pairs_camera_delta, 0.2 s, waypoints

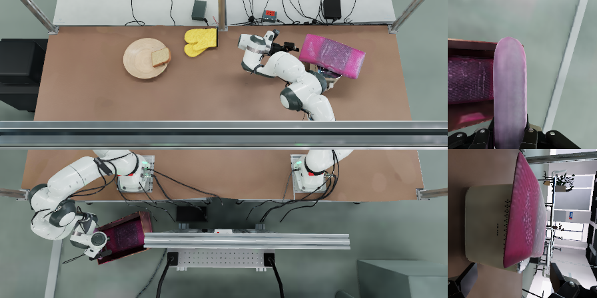R 416 -552 1585, 95 11 28, 30 -25 -92, 89. L -799 596 1716, -41 35 84, -86 17 -49, 32. Camera 2358, 0 -25 -97

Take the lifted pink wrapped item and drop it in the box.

R: position x=+24 y=-4 z=+21 rotation rx=+1.0 ry=+10.6 rz=-2.6 | L: position x=-6 y=+19 z=+62 rotation rx=-0.1 ry=+0.1 rz=+0.5 grip=-32
